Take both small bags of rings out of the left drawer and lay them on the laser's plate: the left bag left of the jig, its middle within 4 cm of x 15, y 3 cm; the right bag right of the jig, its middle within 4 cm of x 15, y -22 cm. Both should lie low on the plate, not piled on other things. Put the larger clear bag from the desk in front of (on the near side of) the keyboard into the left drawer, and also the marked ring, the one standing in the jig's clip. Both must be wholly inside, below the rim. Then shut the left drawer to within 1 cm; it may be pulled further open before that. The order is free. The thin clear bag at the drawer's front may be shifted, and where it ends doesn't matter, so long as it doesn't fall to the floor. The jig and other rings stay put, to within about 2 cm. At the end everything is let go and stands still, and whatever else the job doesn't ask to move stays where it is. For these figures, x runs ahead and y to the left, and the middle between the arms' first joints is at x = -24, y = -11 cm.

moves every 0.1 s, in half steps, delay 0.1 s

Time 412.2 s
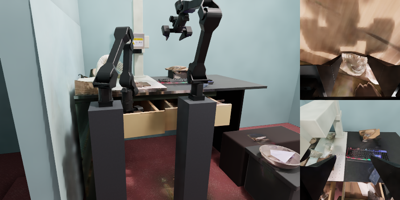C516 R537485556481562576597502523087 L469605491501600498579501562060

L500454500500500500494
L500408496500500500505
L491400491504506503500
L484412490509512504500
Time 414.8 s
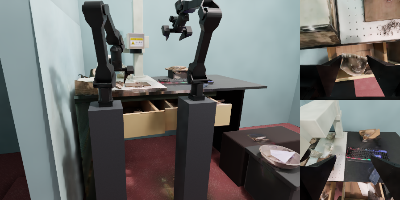C516 R537485556481562576597502523087 L454546509498595530600499509061

L496500527500520504500
L493500530500522504500
L494500528500520504500
L494502528500518504500
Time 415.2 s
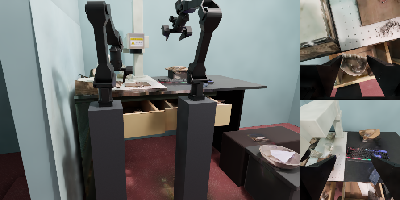C516 R537485556481562576597502523087 L453547513500595530600501496061

L495502530500520504500
L495502530500522504500
L496500527500520504500
L498500528500518504500
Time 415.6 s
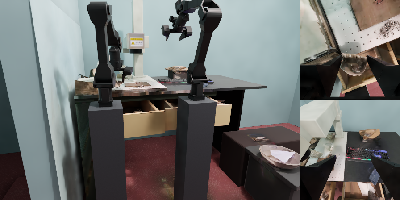C516 R537485556481562576597502523087 L452547519501595530598504482061

L504500529500520504500
L505500531500520504500
L504502529500520504500
L504502529500520504500
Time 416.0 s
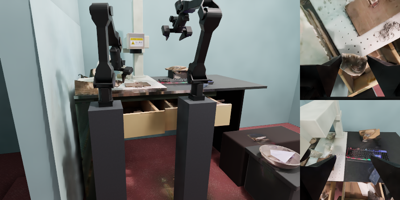C516 R537485556481562576597502523087 L453547525503596529595507469061

L505500531502520504500
L502500530500520504500
L504502529501520506500
L505500531501520506500
